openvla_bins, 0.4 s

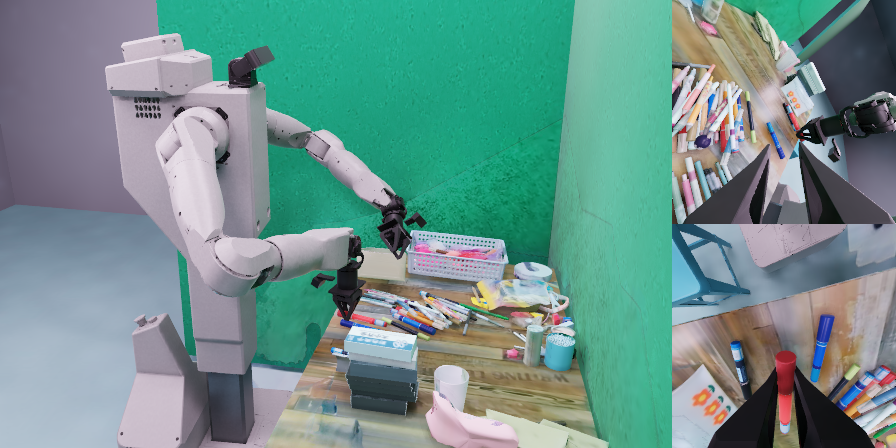R 32 253 1706, 1 94 34, 46 -30 83, 17. L 181 85 1837, -2 67 -74, -60 -60 -53, 33. Base. Head 0 60. Camera 898, 0 -94 -34

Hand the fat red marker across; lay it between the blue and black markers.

121 168 134 127 130 132 28 128 128 128 128 128 128 96 128 128 128 128 128
